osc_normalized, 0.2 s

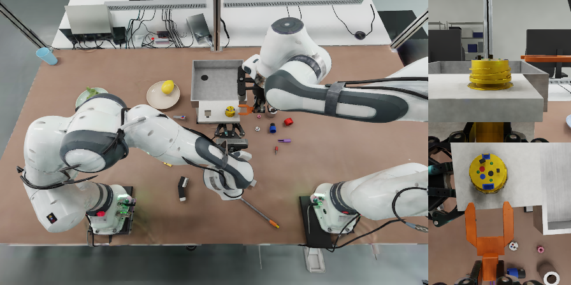R 334 -148 298, -2 -1 -100, 100 -3 -1, 15. L 332 -45 209, 100 0 -1, 0 -100 -1, 26. Camera -54 20 937, 35 1 -94, -1 -100 -1

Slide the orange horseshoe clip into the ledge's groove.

[0.002, 0.007, -0.016, 0.000, 0.000, 0.000, 0.99, 0.000, 0.000, 0.000, 0.000, 0.000, 0.000, 0.99]
